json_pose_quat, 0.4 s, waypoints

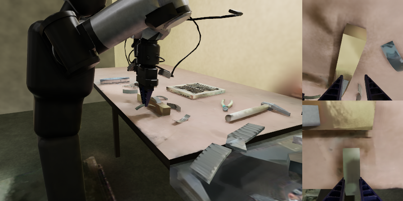R 271 -116 57, 0 1 -100, -4 -100 -1, 22. L 376 71 74, -8 -30 -95, 95 25 -16, 33. Camera -108 -840 328, 47 83 -30, 87 -49 0
{"right": {"position": [0.271, -0.116, 0.057], "rotation": [0.003, -1.000, 0.019, 0.000], "gripper": 0.022}, "left": {"position": [0.376, 0.071, 0.074], "rotation": [0.060, 0.593, 0.789, -0.148], "gripper": 0.033}}

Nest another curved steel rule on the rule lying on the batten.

{"right": {"position": [0.289, -0.091, 0.073], "rotation": [0.003, -0.969, 0.248, 0.000], "gripper": 0.000}, "left": {"position": [0.386, 0.168, 0.069], "rotation": [0.038, 0.410, 0.906, -0.092], "gripper": 0.034}}
